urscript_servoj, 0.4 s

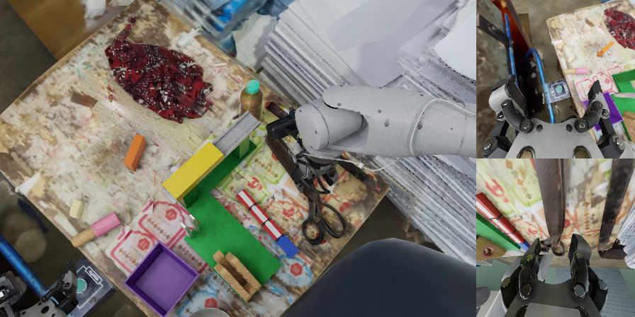R joints -40 -28 28 -106 -8 50 78, 315 -270 48, -13 11 -99, -18 -98 -9, 55. L joints 88 -84 -94 -127 78 -7 -63, 464 247 199, 83 -12 -55, -15 -99 -1, 121. Camera 205 23 998, 25 -21 -95, -64 -77 0
servoj([-0.6968, -0.4877, 0.4926, -1.8435, -0.1366, 0.8694, 1.3688]) # right
rq_move(138) # right
servoj([1.5377, -1.4693, -1.6429, -2.2160, 1.3533, -0.1262, -1.1014]) # left
rq_move(0) # left

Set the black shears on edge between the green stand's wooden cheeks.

servoj([-0.6820, -0.4927, 0.4403, -1.8248, -0.0931, 0.8615, 1.3084]) # right
rq_move(140) # right
